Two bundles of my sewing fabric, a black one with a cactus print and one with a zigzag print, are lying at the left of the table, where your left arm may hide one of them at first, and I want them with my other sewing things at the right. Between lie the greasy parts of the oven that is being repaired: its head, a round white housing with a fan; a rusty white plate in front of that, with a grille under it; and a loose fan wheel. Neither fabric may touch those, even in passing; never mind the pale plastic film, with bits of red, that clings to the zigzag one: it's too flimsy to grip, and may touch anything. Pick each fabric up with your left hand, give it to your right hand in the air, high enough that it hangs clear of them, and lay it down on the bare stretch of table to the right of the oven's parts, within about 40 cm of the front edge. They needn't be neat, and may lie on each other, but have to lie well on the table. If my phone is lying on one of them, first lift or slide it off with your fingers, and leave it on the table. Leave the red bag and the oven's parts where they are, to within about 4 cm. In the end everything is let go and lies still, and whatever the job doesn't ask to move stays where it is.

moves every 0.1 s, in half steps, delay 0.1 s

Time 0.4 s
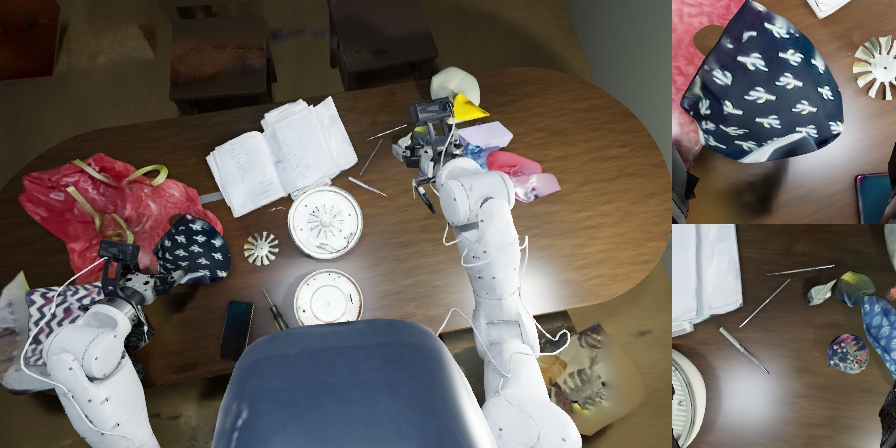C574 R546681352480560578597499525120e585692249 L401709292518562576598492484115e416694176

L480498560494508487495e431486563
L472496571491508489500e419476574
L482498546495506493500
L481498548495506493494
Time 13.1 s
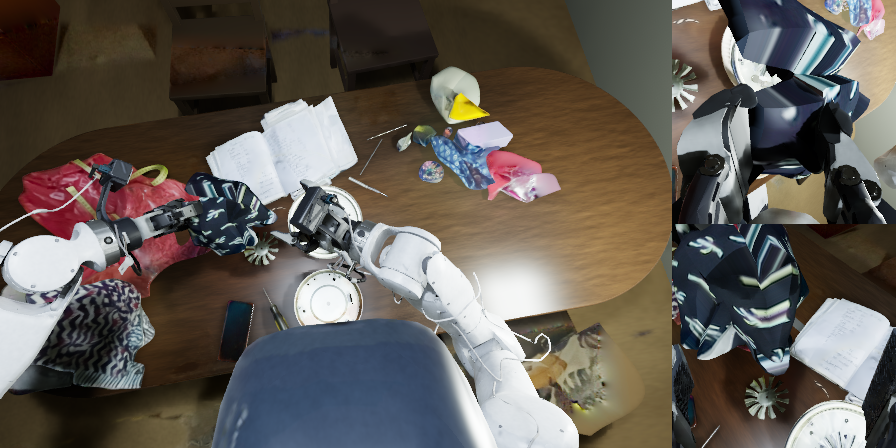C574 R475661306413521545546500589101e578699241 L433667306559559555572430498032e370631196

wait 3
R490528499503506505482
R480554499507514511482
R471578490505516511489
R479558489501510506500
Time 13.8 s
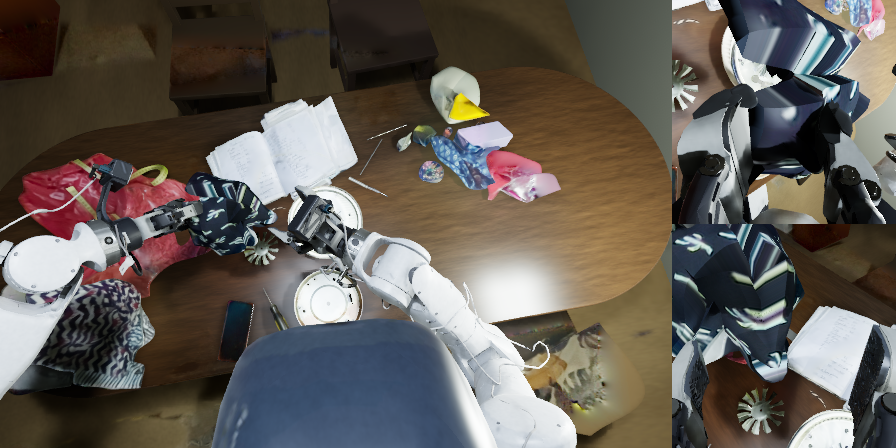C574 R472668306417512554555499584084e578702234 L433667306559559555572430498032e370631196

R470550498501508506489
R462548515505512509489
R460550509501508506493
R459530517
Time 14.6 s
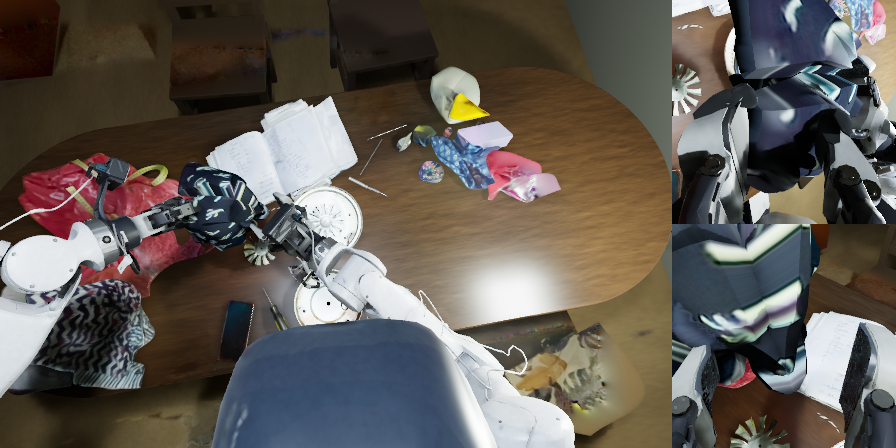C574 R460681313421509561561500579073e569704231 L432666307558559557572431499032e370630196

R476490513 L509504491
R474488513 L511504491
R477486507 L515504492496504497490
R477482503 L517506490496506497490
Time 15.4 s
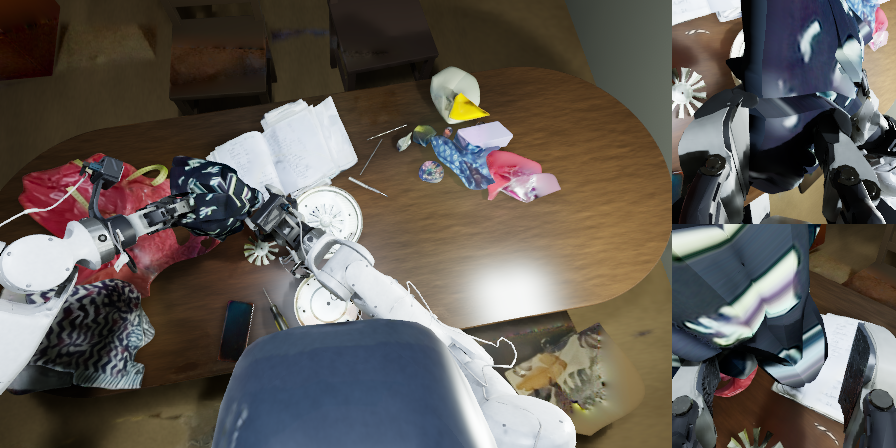C574 R455684318422510562562500579072e564704234 L430666308556559558573431500031e370630196

R481476493503496505460 L524506485496508497490
R484474488503496505460 L526508485496508497490
R487476490503496505460 L526508485496508497490
R491478493503496505460 L520508487496506497490
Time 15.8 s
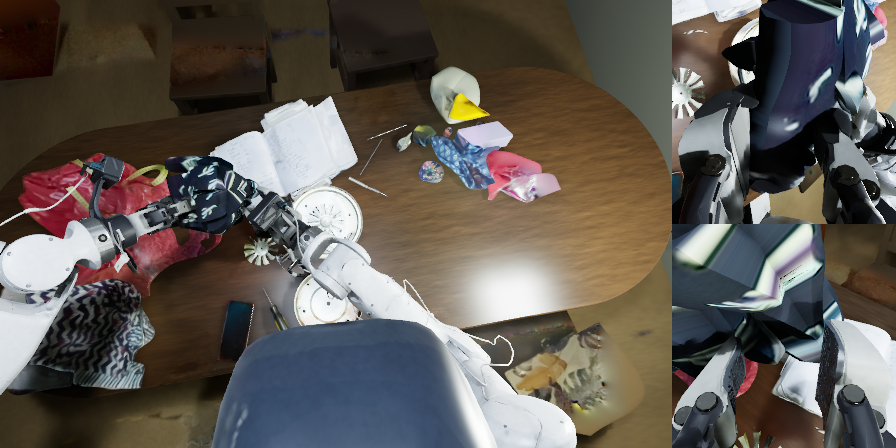C574 R454683319422510562562500578035e563703235 L430665308557559558572431499031e370630196

R489478490503496505466 L520508487496506497490
R487478488503496505470 L520508487496506497490
R487478488503496505471 L520508487496506497490
R487478488503494505472 L520508487496506497490
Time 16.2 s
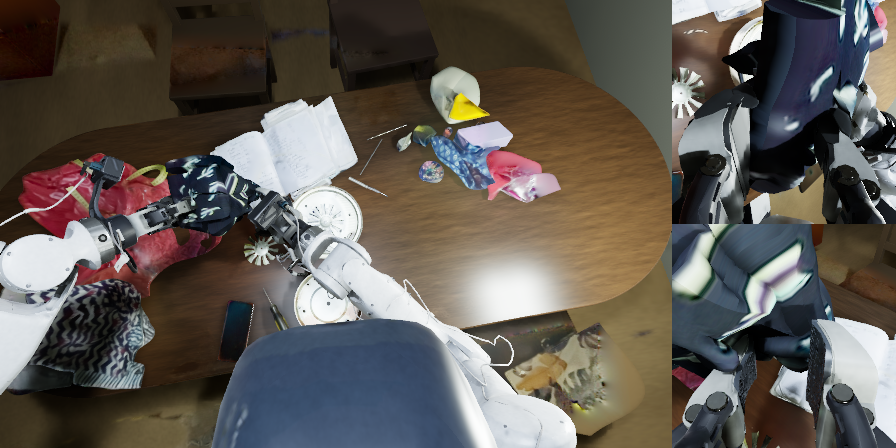C574 R454683319422510562563500578029e563703235 L430665308557559558572431499031e370630196

R487478488503494505473 L520508487496506497490
R487478488503496505490 L520508487496506497490
R487478488503496505490 L520508489496506497490
R487478488503496505490 L520508489496506497490
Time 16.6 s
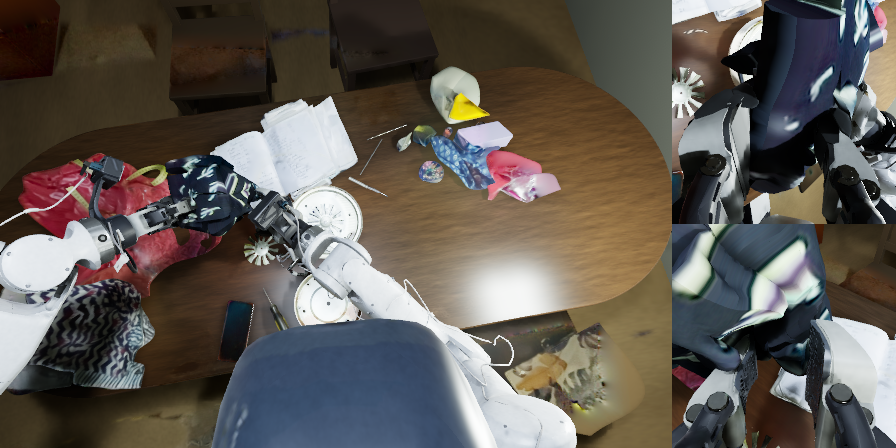C574 R454683319422510562562500578028e563703235 L430665308557559558572431499031e370630196

R486478488503494505490 L520510489496506497490
R486478488503494505490 L520508489496506497490
R487478488503496505490 L520508489496506497490
R488476486503496505490 L520508489496506497490
R488476486503496505490 L520508489496506497490
R486478486503494505490 L520508489496506497490
R486478486503494505490 L520508489496506497490
R486478488503494505490 L520508489496506497490
R486478488503494505490 L520508489496506497490
R487476488503496505490 L520508489496506497490
R488476486503496505490 L520508489496506497490
R488476486503494505490 L520508489496506497490
R486478486503494505490 L520508489496506497490
R486478486503494505490 L520508489496506497490
R498482488503496505490 L520508489496506497490
R506486489503496505490 L520508489496506497490
R510488489503496505490 L518508488496506497490
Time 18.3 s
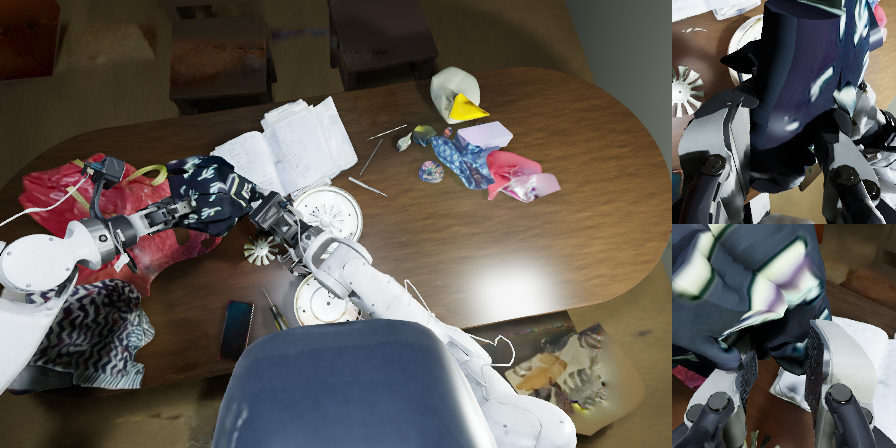C574 R455683318422510562562500578027e564703235 L431666307557559557572431499031e370630196

R503488492503496505490 L514508490
R503490494 L511508493
R507492495 L511508493
R511494495 L509508493
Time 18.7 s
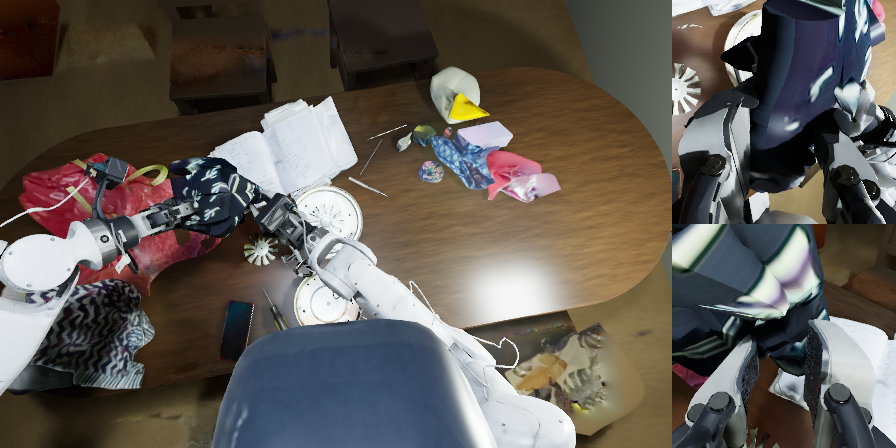C574 R457684318421509561561500579026e566704234 L432666307558559556572430498031e370631196

R511494495 L509506495
R510494497 L505504497
R506492499
R502490498
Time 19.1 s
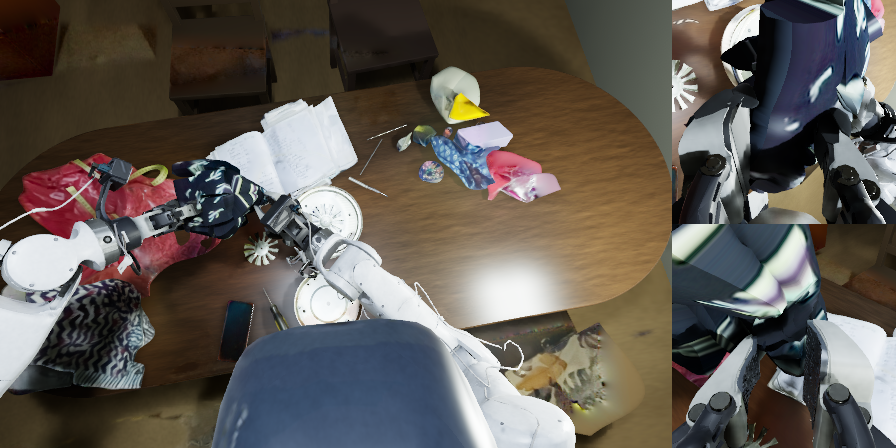C574 R459684318421508561561500579025e568704233 L433667306559559555571430498031e370631197

R500490498
R498490498
R498490498
R498490498
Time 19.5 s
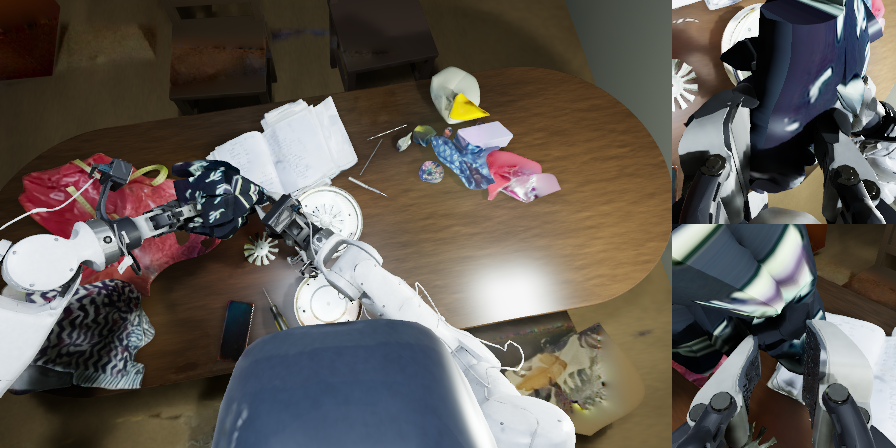C574 R459684318421508561561500579024e568704233 L433667306559559555571430498031e370631197

R498492498
R498494500
R498496500
R498496500
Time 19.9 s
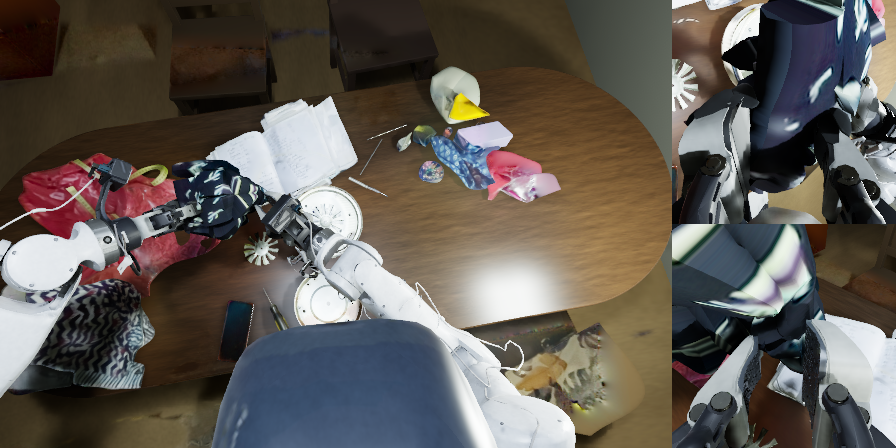C574 R459684317421508561561500579024e568704233 L433667306559559555571430498031e370631197

hold
hold
hold
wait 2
R513498492
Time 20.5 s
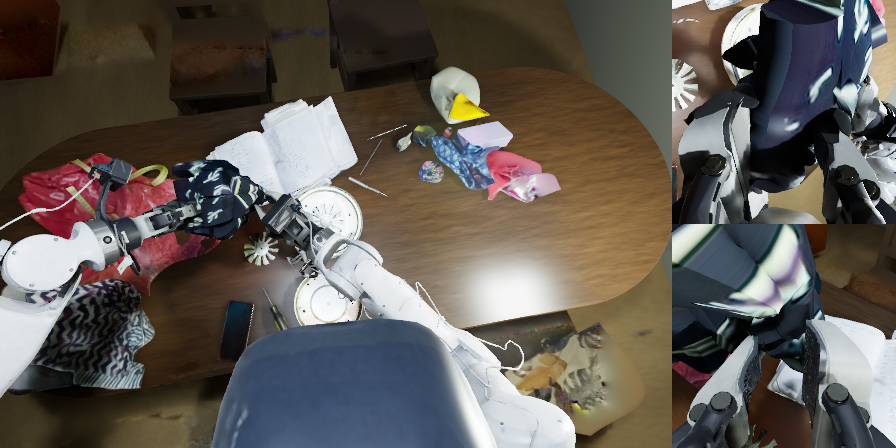C574 R459683318421507561561500579024e569704232 L433667306559559555571430498031e370631197

R524496487
R528500488
R519506495
R517508496
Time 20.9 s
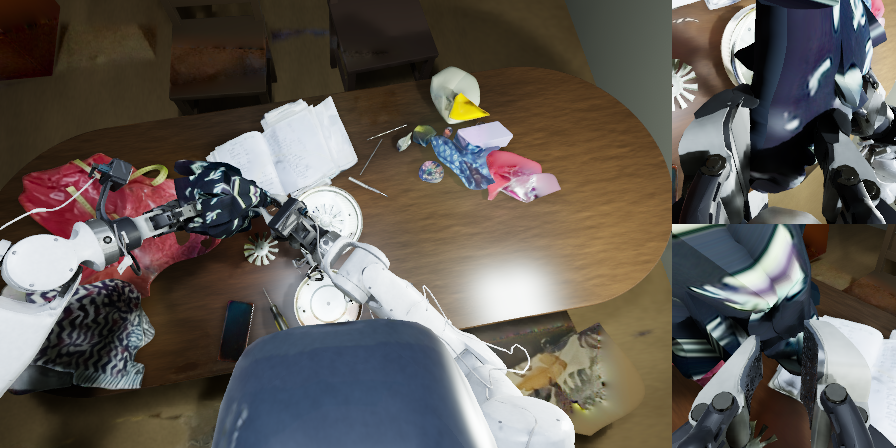C574 R462681315420506560560500580021e571704231 L433667306559559555571430498031e370631197

R519508497
R519508497
R519510497
R521510497
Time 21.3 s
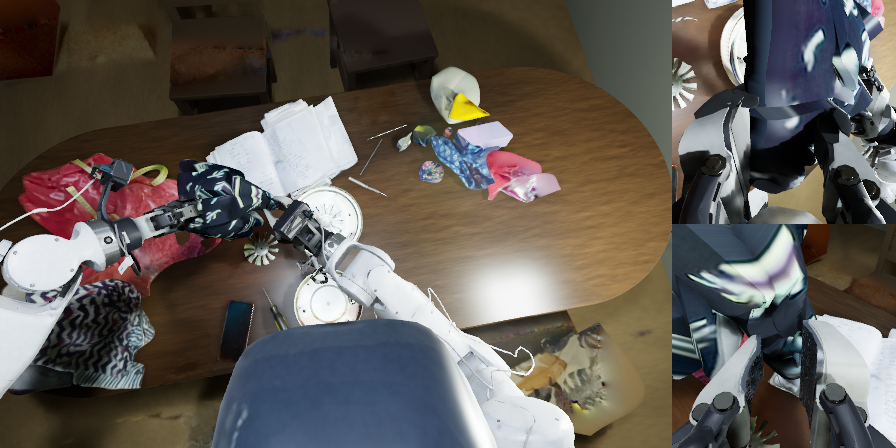C574 R465681314420506560560500580021e573704230 L433667306560559554571430498031e370631197

R520512499
R516514502
R512514504 L498498502502498500471
R509514505 L498498502502498500472
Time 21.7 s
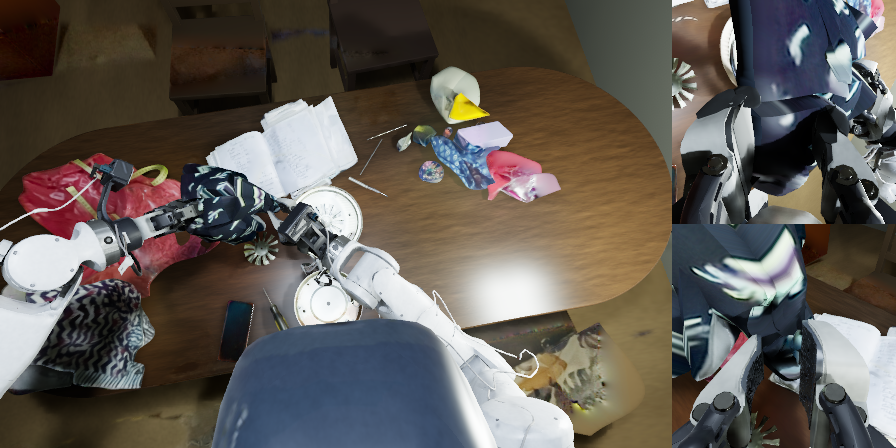C574 R466680313420505560560500580020e575704229 L433667306559559555571430498029e370631197

R507514505 L498500500500500500472
R507516505
R507516505
R507512505
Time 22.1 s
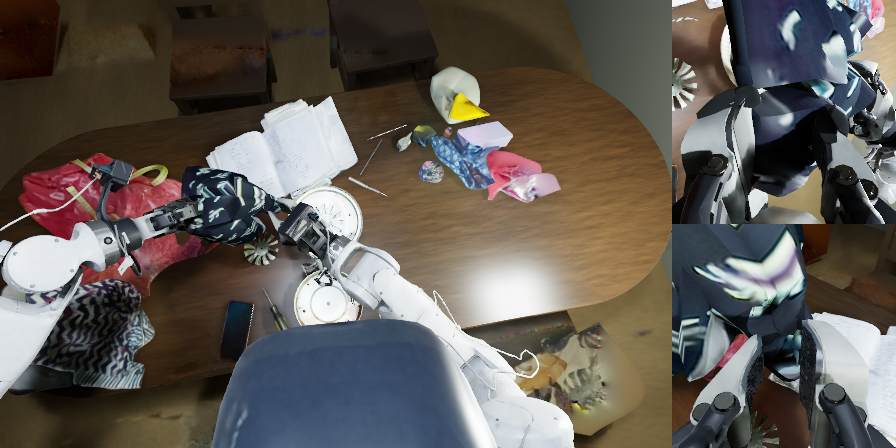C574 R467681313420506560560500580020e575704229 L433667306559559555571430498028e370631196

R505506505
R504504503
hold
hold
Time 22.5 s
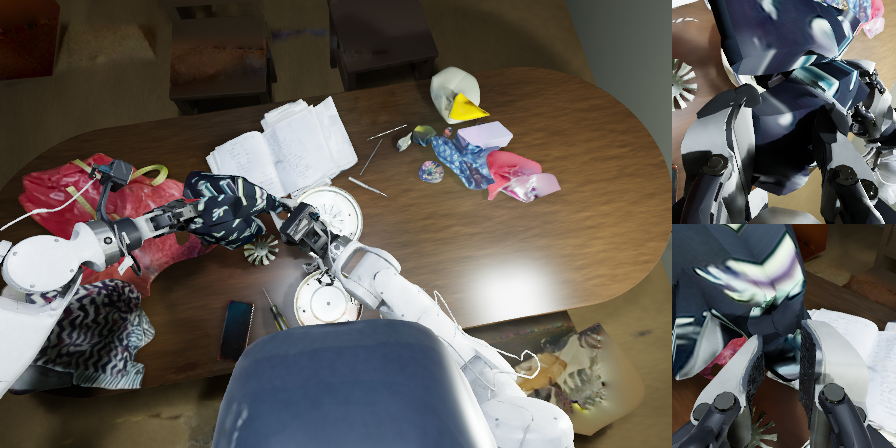C574 R467682313420507560560500580019e575704228 L433667306559559555571430498028e370631196

hold
hold
hold
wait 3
R508478497498494498490 L500492500
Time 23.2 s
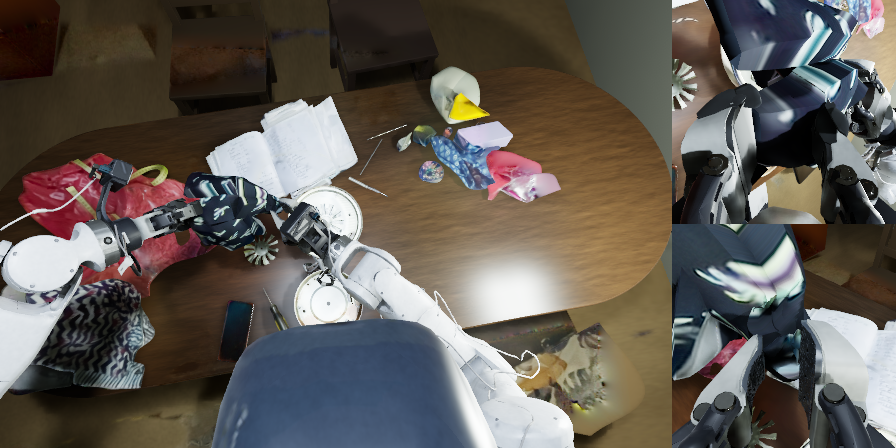C574 R467682313421507560560500580019e576704229 L433667306559559555571430498028e370631196

R517456494497490495490 L498482498
R521432495499490496490 L496474497
R521432493499488494483 L496472497
R511454493502492498486 L498482500
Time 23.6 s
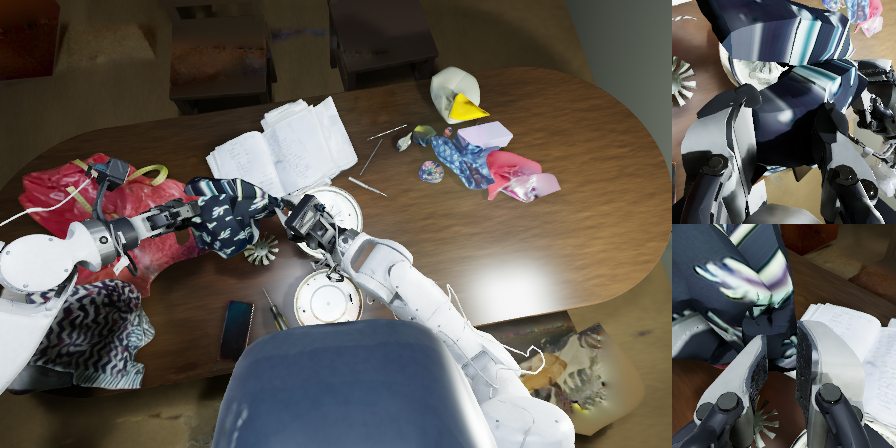C574 R471674312417514553554501584013e577702233 L433664305560559554571430499028e370630196

R510460497502494498488 L498484500
R511464491499492496488 L498484498
R513454496500492498488 L496480499
R506470497 L498486500502498502474
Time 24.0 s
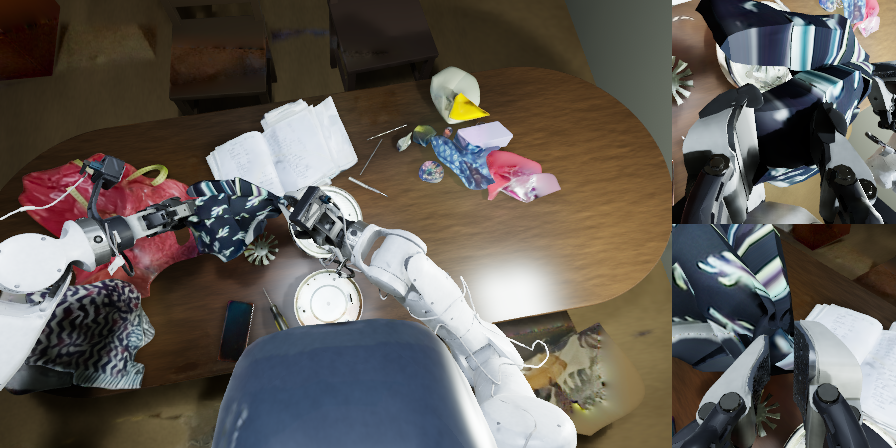C574 R474667311415516550550501586013e578700238 L433661305560559554571430498026e370630196

R505476497502496500490 L498490502502498502475
R505476495500494498490 L498490500502500500475
R505474495 L496490499500500500475
R505476497 L496490501
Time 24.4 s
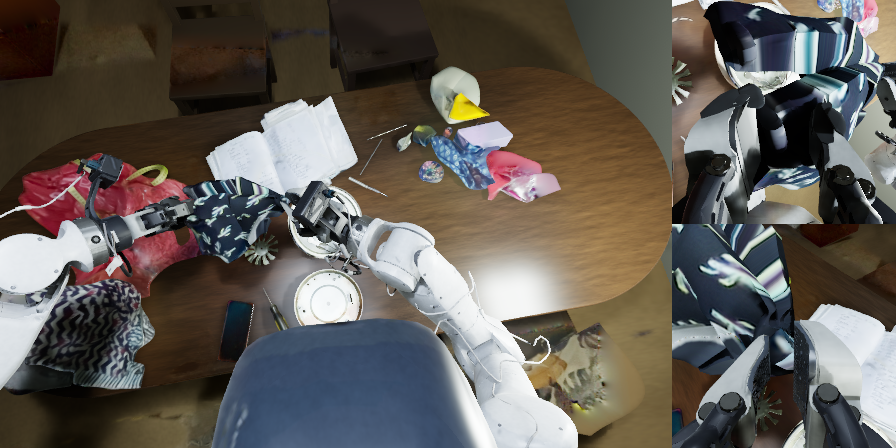C574 R475663311414517547548501588013e579699240 L433660304560559554571430498025e370630196

R505482497502496500490 L494492503
R505482497 L494492503
R504482499500498498490 L494494503
R504482499 L492494503
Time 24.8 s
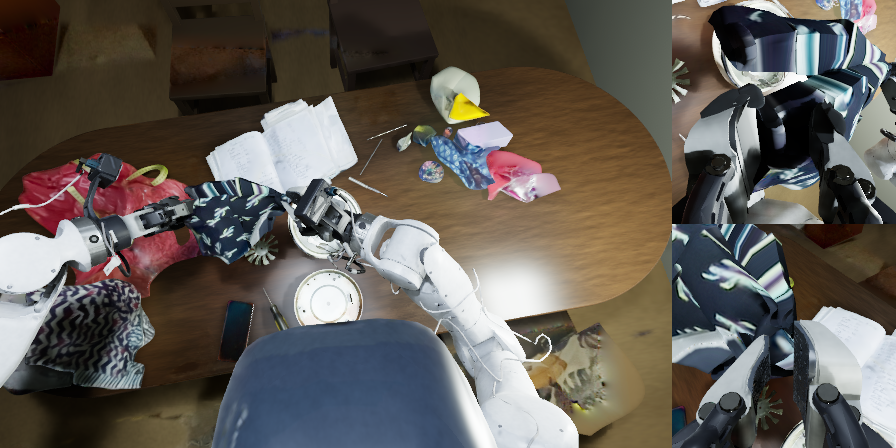C574 R475662310413518545546501589012e579698242 L433659304560559554571430498025e370630196

R504482501 L492494503
R502488500 L492494503
R502492500 L492496503
R502494500 L492498503
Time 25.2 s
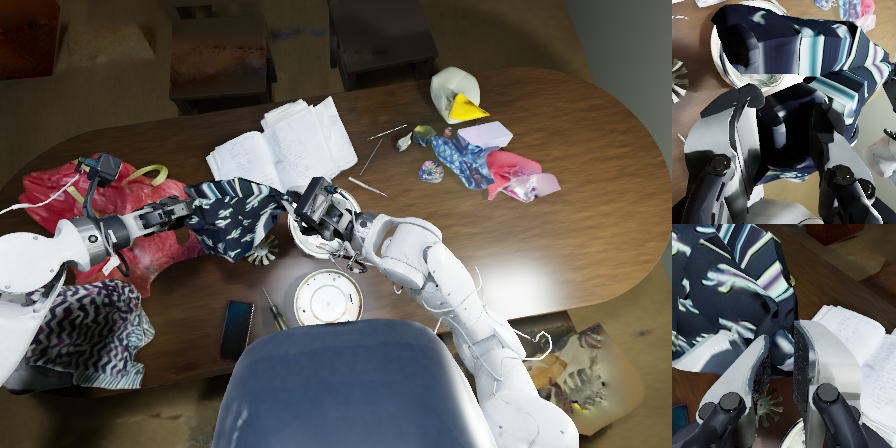C574 R476660310413518545546501589012e579698243 L433658304560559554571430498025e370629196

R502494500 L492498503
R502496502 L492498503
R502496502 L492500503
L494500503
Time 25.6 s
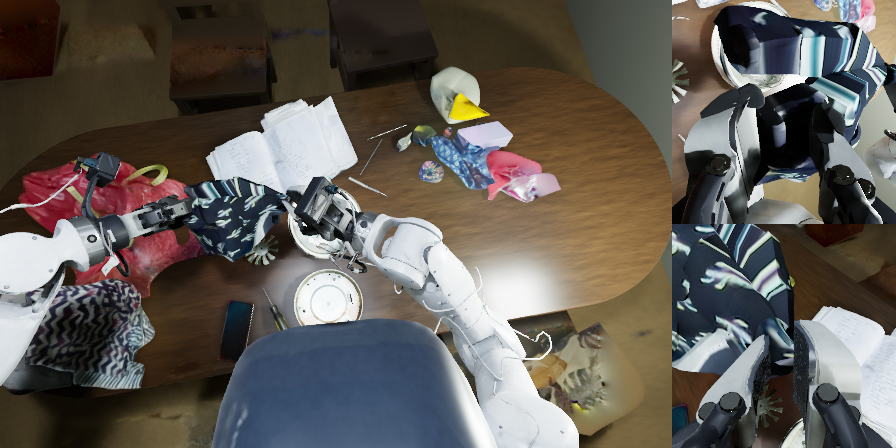C574 R476660310413518545546500589012e579698243 L433658304560559554571430498025e370629196

L496500501
hold
hold
hold
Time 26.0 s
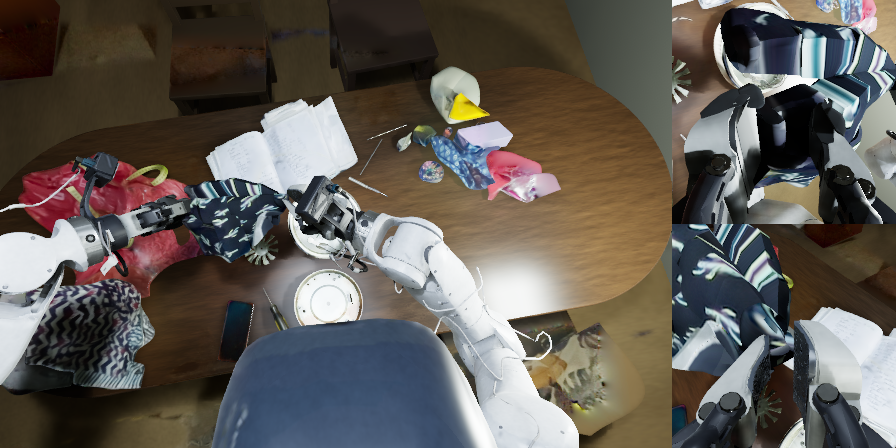C574 R476659310413518546546500589012e579698243 L432658304559559554571430498025e370629195

hold
hold
hold
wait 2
L500500500500500500540
